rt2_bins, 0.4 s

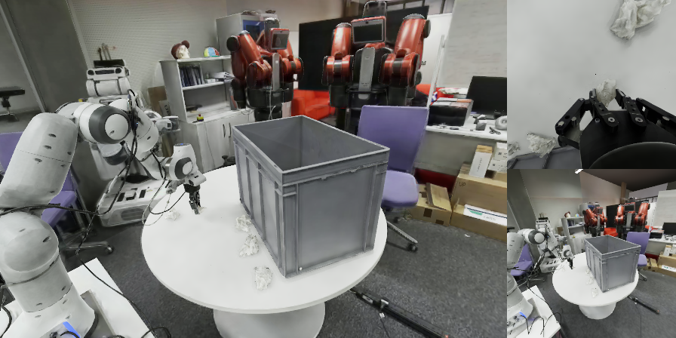R 598 203 62, 3 -2 -100, 70 72 1, 43. Camera 57 -757 742, 64 65 -41, 68 -73 -7

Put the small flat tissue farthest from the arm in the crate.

0 140 107 198 124 110 147 245
